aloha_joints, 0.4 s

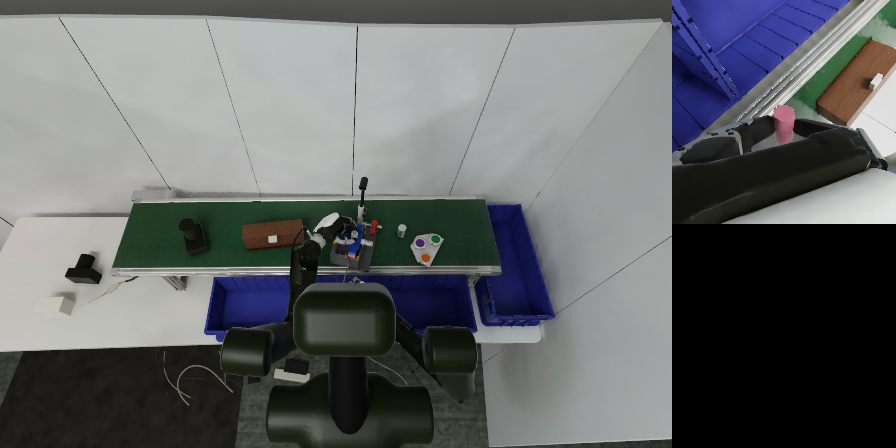R joints 7 -18 41 -3 -106 2 -37, 276 13 88, 61 49 -62, 18 68 71, 15, tips -4 128 169, -7 163 174, -15 118 112, -34 121 109, -54 124 107. L joints -21 -10 1 6 52 10 -41, 459 -39 126, -15 -84 -53, 98 -19 1, 23, tips 5 132 166, 8 175 171, 20 125 109, 38 127 108, 58 129 106. Camera -161 9 1270, 51 2 -86, -1 -100 -2
[-0.364, -0.170, 0.016, 0.102, 0.909, 0.168, -0.712, 0.22, 0.005, 0.132, 0.166, 0.008, 0.175, 0.171, 0.020, 0.125, 0.109, 0.038, 0.127, 0.108, 0.058, 0.129, 0.106, 0.115, -0.323, 0.718, -0.054, -1.854, 0.040, -0.647, 0.15, -0.004, 0.128, 0.169, -0.007, 0.163, 0.174, -0.015, 0.118, 0.112, -0.034, 0.121, 0.109, -0.054, 0.124, 0.107]

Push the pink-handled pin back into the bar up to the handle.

[-0.364, -0.170, 0.016, 0.102, 0.909, 0.168, -0.712, 0.00, 0.005, 0.131, 0.166, 0.008, 0.174, 0.170, 0.020, 0.125, 0.109, 0.038, 0.127, 0.108, 0.058, 0.129, 0.106, 0.083, -0.327, 0.700, -0.032, -1.830, 0.033, -0.661, 0.00, -0.004, 0.128, 0.169, -0.007, 0.163, 0.174, -0.015, 0.118, 0.112, -0.034, 0.121, 0.109, -0.054, 0.124, 0.107]
